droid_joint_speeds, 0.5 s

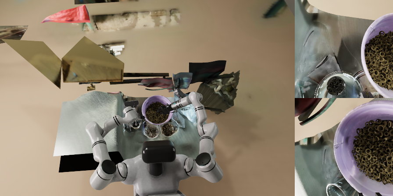R joints 49 102 -81 -47 -108 -89 209, 391 -77 198, -1 67 -74, -42 -68 -60, 27. L joints -56 -96 124 88 124 84 -246, 356 79 171, 17 -14 -98, 1 -99 15, 4. Camera 12 29 1360, 40 -1 -92, -6 -100 -1

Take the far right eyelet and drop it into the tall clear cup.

[0.11, 0.06, -0.25, -0.33, -0.28, -0.01, 0.25, 0.56, 0.04, 0.01, 0.07, 0.10, 0.13, 0.23, -0.04, 1.00]
